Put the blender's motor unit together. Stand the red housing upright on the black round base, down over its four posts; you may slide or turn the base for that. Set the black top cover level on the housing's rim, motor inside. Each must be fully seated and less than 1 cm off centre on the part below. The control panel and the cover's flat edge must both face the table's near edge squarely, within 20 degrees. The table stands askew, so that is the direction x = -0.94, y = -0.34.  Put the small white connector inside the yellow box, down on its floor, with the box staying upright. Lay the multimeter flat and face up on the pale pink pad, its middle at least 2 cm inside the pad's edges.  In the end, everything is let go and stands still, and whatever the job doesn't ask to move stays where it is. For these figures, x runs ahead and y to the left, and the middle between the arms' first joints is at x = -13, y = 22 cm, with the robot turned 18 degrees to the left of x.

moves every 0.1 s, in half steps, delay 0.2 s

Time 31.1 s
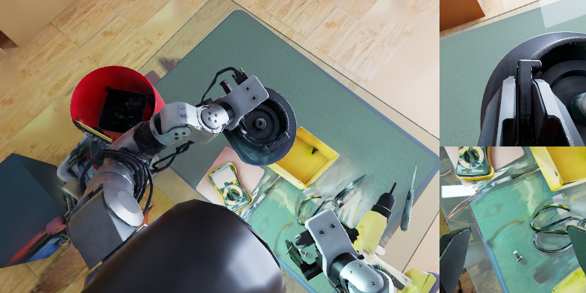C574 R541655255476585547589500545081e555601192 L517652324558559556557520420011e455638289

L512424509509498483490e517480520
L511446507508500486490e503484517
L512458509507498484490
L518458508506498483490
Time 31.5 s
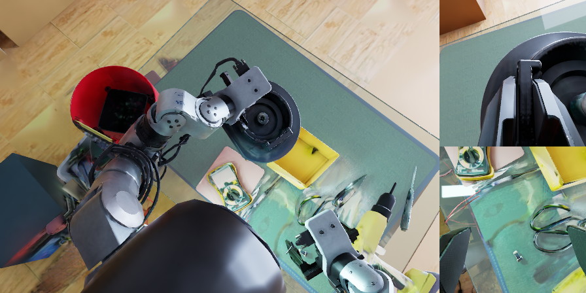C574 R541655255476585547589500545081e555601192 L516645324558559556556521420011e459636291

L518456508506498483490
L515458510507498484490
L512462509507498484490
L508474507506498490490
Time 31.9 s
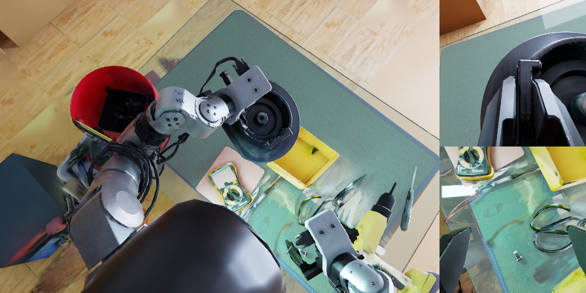C574 R541655255476585547589500545081e555601192 L517644324559558557556521420011e458635292

L505486504504498495490
L502494503
L499498503
hold
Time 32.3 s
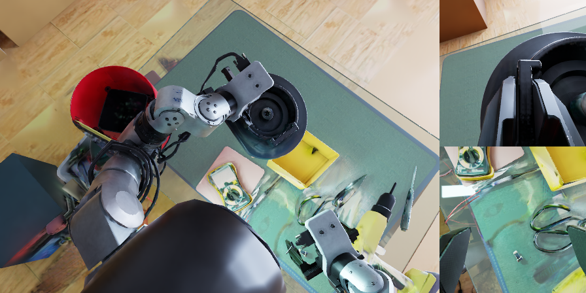C574 R541655255476585547589500545081e555601192 L518640325561553558558519421011e459635292

hold
L491486501
L485476497500502500490
L473470493498506501490
L469474486497512502490e454470517
L455474482498514504490e431460517
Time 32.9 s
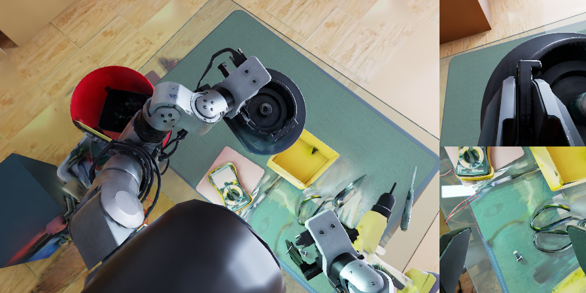C574 R541655255476585547589500545081e555601192 L516637326561552560560520422011e458634293

L445474481498512504490
L446468471495516499490
L442460469494516497490
L443460478496512500490e424448489
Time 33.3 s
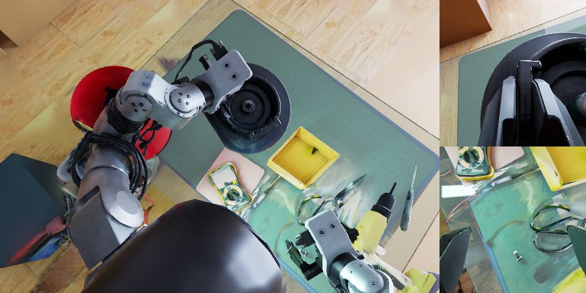C574 R541655255476585547589500545081e555601192 L508631325563553557555522419011e448627295

L446462483497508502490e424442484
L463466484495508499490
L476462486493506492490
L480464493496502493490
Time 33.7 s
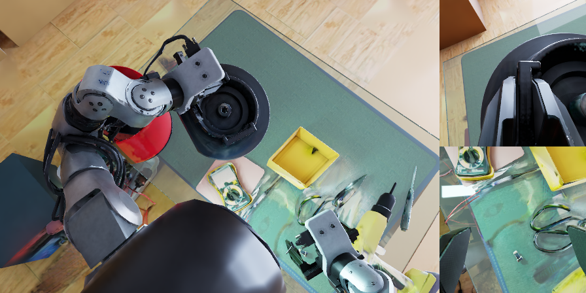C574 R541655255476585547589500545081e555601192 L498625321566555552548523415011e436619294

L476468498
L480470498497500495490
L487464501498500492490
L487462505499498491490
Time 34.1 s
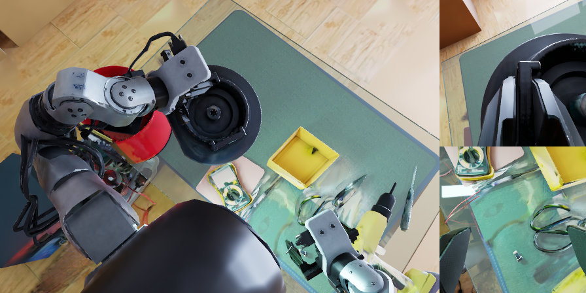C574 R541655255476585547589500545081e555601192 L494621318567556548544522413011e428611290

L481474507496496498490
L481476507495496496490
L484468509496496493490
L487466510498494492490
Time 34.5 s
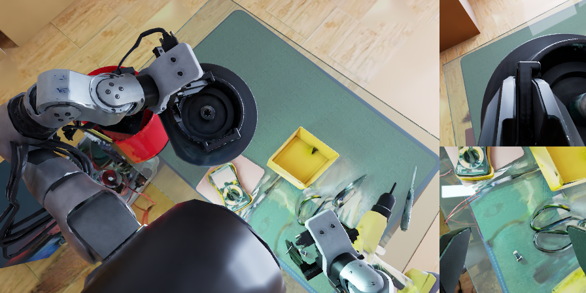C574 R541655255476585547589500545081e555601192 L492617316569555547543522412011e425606287

L484472509497494495490e483468480
L482472508495494496490
L484464509498494492490
L484456512498494489490
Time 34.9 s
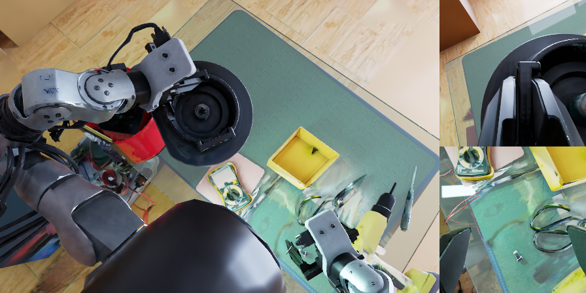C574 R541655255476585547589500545081e555601192 L489614316568556547542522412011e422602284

L480462514498492492490
L473462513495490496490
L467462515495488496490
L454450517495486496490
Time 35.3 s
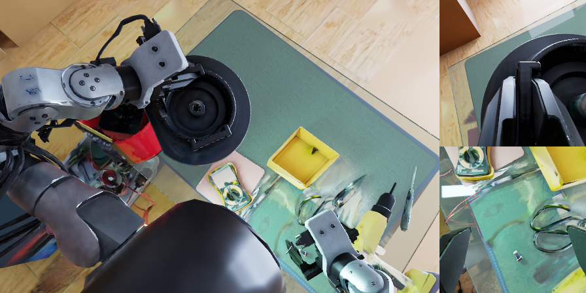C574 R541655255476585547589500545081e555601192 L488609315570554547542522412011e421598282

L445436521498484492490
L425440530498478492490
L409456534495474496490
L394476541493468500490e478492462
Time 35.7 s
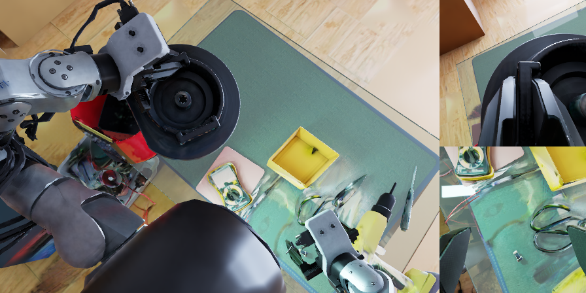C574 R541655255476585547589500545081e555601192 L482601316569553549545522413011e420595279

L391486543492464498490e473490449
L384494540496462498490
L383490538501462495490
L379500535500456496490
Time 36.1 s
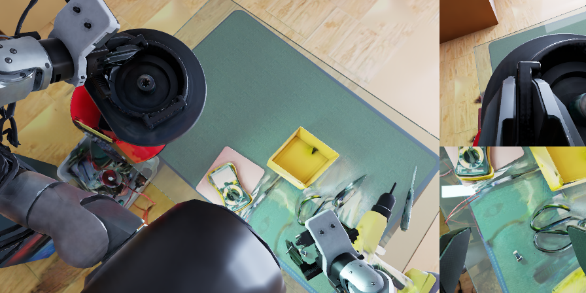C574 R541655255476585547589500545081e555601192 L466598320560556557557520420011e417594274

L378516534494454501490e484490440
L398518524493460500490e489484446
L414512520495466499490
L439506515496476498490
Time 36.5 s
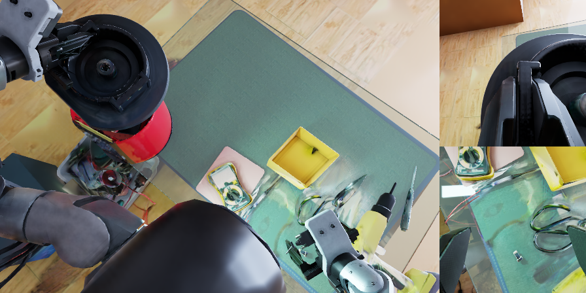C574 R541655255476585547589500545081e555601192 L448598325548553570573520435011e413596265

L451504512497482499490
L458506508496482500490
L460506507496484500490
L468502505495486499490
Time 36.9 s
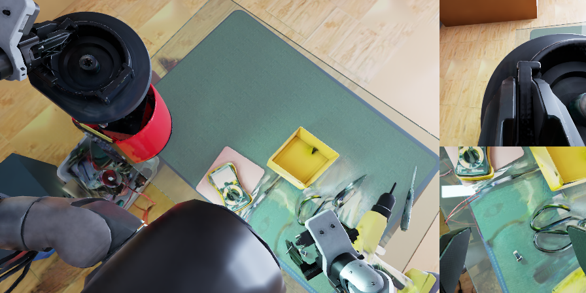C574 R541655255476585547589500545081e555601192 L441599327541552575579520443011e412596261

L471502503493488500490
L476502502493488500490
L478502501496490500490
L479500503496490500490
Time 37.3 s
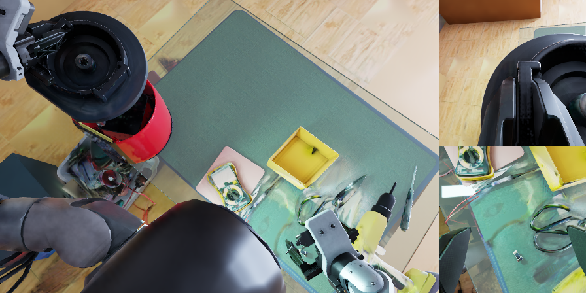C574 R541655255476585547589500545081e555601192 L439599327539552576581520444011e412596260

L480500502496490500490
L483500503496492500490
L491500501
hold
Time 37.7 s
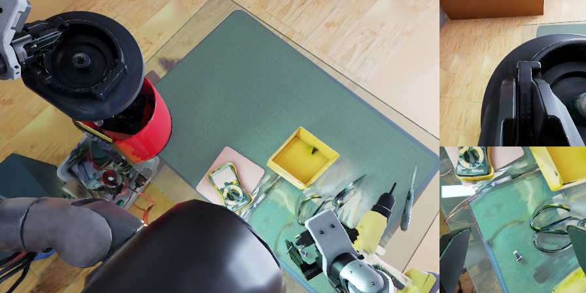C574 R541655255476585547589500545081e555601192 L437599328536553576583520447011e412595260

hold
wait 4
L500516500498502497490
L501534502499502494490
L504550502497504490490
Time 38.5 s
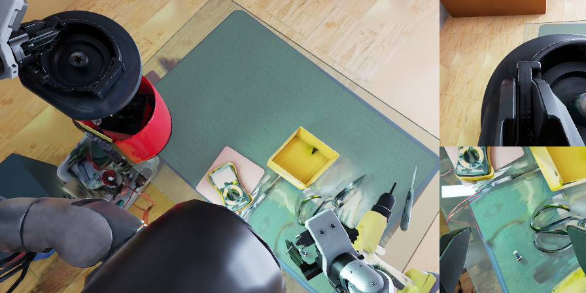C574 R541655255476585547589500545081e555601192 L436599328536554576583519448011e412596260

L506556506496504493490
L506556506496504493490
L508556507498504492490
L510556506498506492490
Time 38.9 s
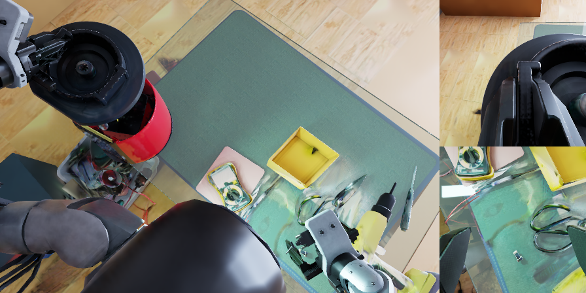C574 R541655255476585547589500545081e555601192 L436607328540552575584512448011e412601258

L512558505498508492490
L513556502498508497490
L517554502499508498490
L517546502498508501490
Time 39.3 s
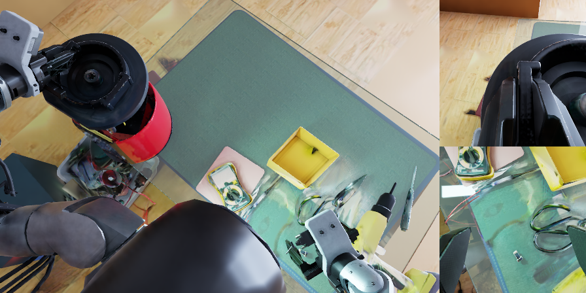C574 R541655255476585547589500545081e555601192 L435617329542551575586506449011e412608256

L515540503501510502490
L514534504501510502490
L514532504503508501490
L517530502503510501490
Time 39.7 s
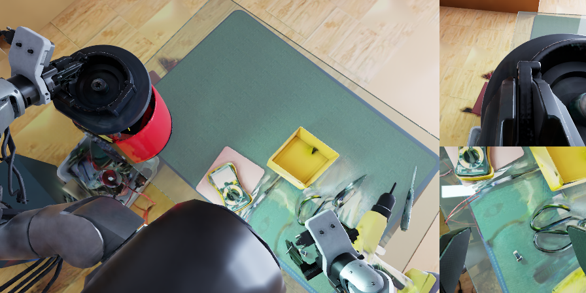C574 R541655255476585547589500545081e555601192 L434626329542552575586505449011e413613254

L519528501503508501490
L521528500501508502490
L519528501501508502490
L519528501504510502490
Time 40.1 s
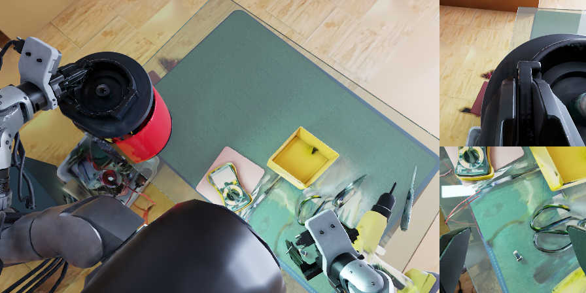C574 R541655255476585547589500545081e555601192 L434632330542552575586504449011e414616253

L520528502504510502490
L518526503501508497490
L518524503496510493490
L517520502496510489490
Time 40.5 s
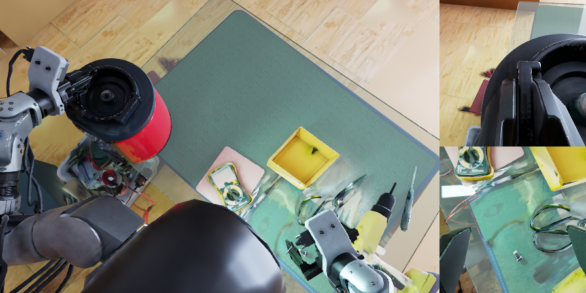C574 R541655255476585547589500545081e555601192 L433638330542552575586504449011e415619252

L519516501494510485490
L517516497493508492490
L511522491490506499490
L512524488489506502490
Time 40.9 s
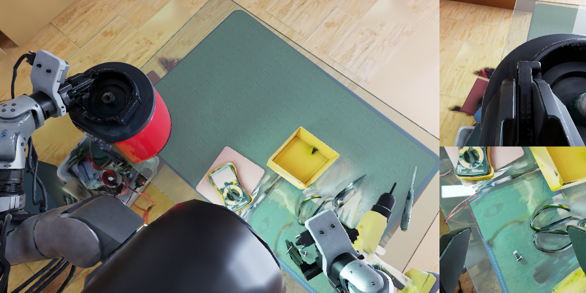C574 R541655255476585547589500545081e555601192 L433642331545551573586498449011e415621253

L512524488488504503490
L511522487488504503490
L511522487488504503490
L512518488489506502519
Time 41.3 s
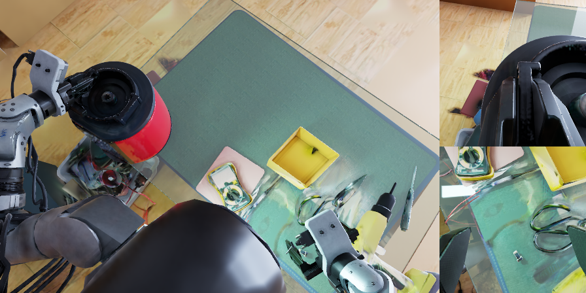C574 R541655255476585547589500545081e555601192 L432642331546550573586498448011e415621253

L515514489491506501519
L514514492491504501515
L516512491493506500500
L514512492494506501500
L515510494494506501500
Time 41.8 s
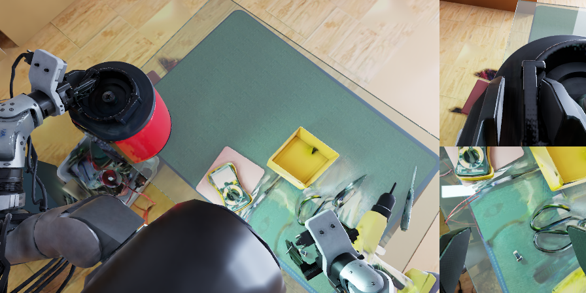C574 R541655255476585547589500545081e555601192 L432642331545550574586498449029e415621253

L515510494494506501500
L516512491494506501500
L516512491492506502500
L516512491491506501500
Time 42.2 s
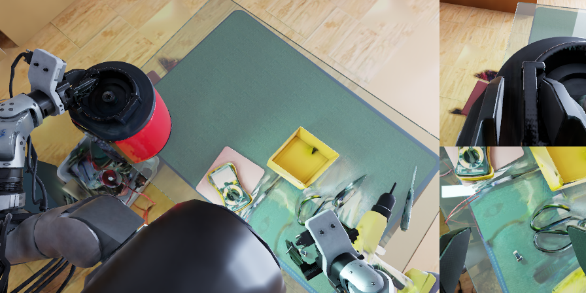C574 R541655255476585547589500545081e555601192 L432641332545549574586498449029e415621253

L516514491491506501500
L516514491491504501500
L512512493494504501500
L502508496
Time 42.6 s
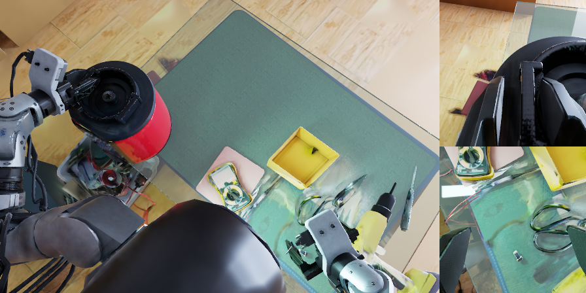C574 R541655255476585547589500545081e555601192 L433642331546550573585498448029e415621254

L499504498
hold
hold
hold
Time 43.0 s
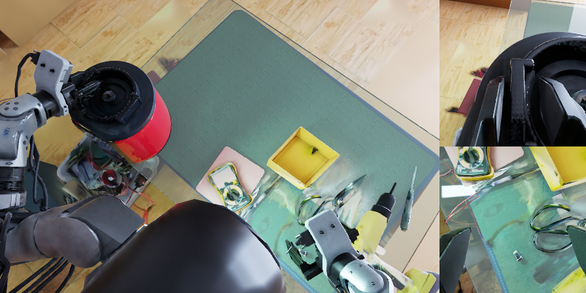C574 R541655255476585547589500545081e555601192 L434643331547552571584497446029e415620254

hold
R506514506499510498500 L496480498
R513530511496520498500 L494460494
R520560507489536497480 L496438493
R527582498485544497480 L500428493
R528594496485554497472 L509436492
R528594496485562497482 L520446491499502498500
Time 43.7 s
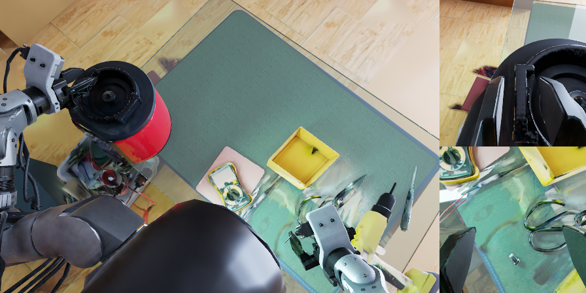C574 R544662257484586548595499532067e555606194 L432636330546553571585498447029e414617254

R522582499487560498491 L543462482494506501500
R524568498488554500500 L561472474489510504500
R522548499490538499500 L577476465484516509500
R515534498491524501500e484534512 L584478461482520513500
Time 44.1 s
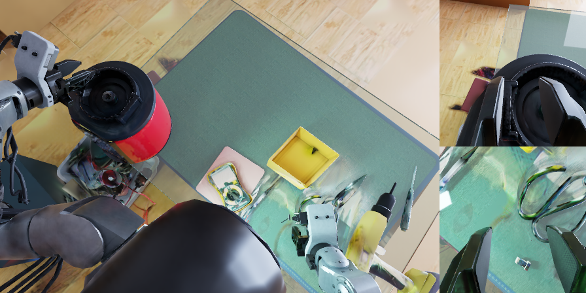C574 R547678257501590543600500498045e553619198 L437628328547555569584498445029e413612256

R507516500496512500500e490520506 L577476462480520514500
R503506498 L569476464480520514500
R505498501 L548480472485514511500
L533484481490508506500e503450510
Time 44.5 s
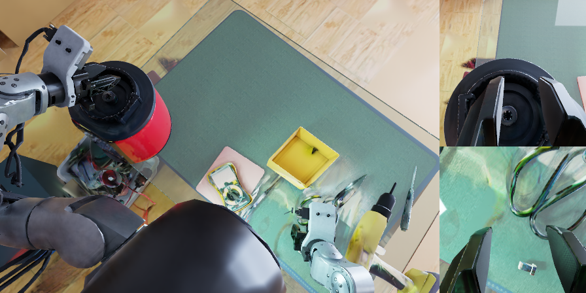C574 R549684256506592538599501483045e550624200 L451624322549566557576499435029e412605262

L516490491496504500500e500466496
R497498502 L511490498
R497498502 L507488505503500494500
R497498502 L502492503
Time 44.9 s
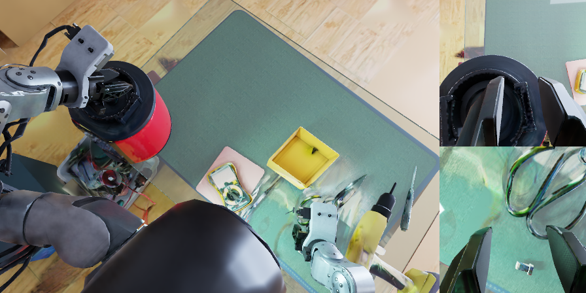C574 R550684256507592538598500482045e550624200 L456622318547574549572500431029e413597265

L501494502
L499494503
L499496503
hold
